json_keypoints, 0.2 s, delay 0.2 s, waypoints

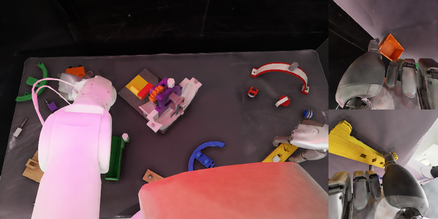R 321 -337 29, -9 12 -99, -79 -61 0, 52, tips -53 -64 201, -50 -127 201, -25 -78 96, -5 -81 91, 14 -87 81. L 617 389 28, 56 8 -82, -14 99 0, 79, tips -58 51 198, -58 144 199, -26 76 99, -5 79 94, 13 84 84. Camera 175 75 803, 37 -1 -93, -3 -100 0
{"right": {"points": [331.3, -351.3, 147.7, 349.2, -314.6, 29.2, 291.8, -358.6, 29.0], "thumb": [-52.9, -63.6, 200.7], "index": [-50.4, -126.7, 201.3], "middle": [-24.8, -77.7, 96.5], "ring": [-4.7, -80.5, 90.7], "little": [13.5, -87.0, 81.4]}, "left": {"points": [549.5, 379.3, 126.9, 610.1, 438.5, 28.5, 624.3, 340.2, 28.1], "thumb": [-57.8, 50.9, 198.3], "index": [-58.3, 144.4, 198.5], "middle": [-26.5, 76.1, 98.7], "ring": [-5.4, 78.8, 93.9], "little": [13.2, 84.3, 83.6]}}

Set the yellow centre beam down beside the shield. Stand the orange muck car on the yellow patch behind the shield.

{"right": {"points": [332.1, -351.8, 144.7, 351.2, -314.2, 26.3, 291.6, -359.7, 26.0], "thumb": [-52.7, -64.2, 200.7], "index": [-50.1, -125.9, 201.2]}, "left": {"points": [543.3, 378.4, 119.5, 605.3, 438.6, 21.7, 618.9, 337.3, 21.5], "thumb": [-57.6, 51.5, 198.4], "index": [-58.0, 143.7, 198.6]}}
